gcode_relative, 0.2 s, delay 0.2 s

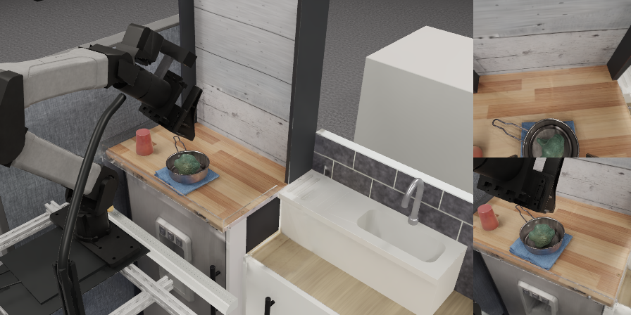R 241 16 132, 75 -8 -66, -11 -99 0, 74. Camera -427 -743 730, 62 56 -55, 67 -74 1

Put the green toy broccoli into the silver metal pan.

G91 G1 X-0.5 Y0.3 Z-0.4 A0.0 B0.0 C0.0 S73.6
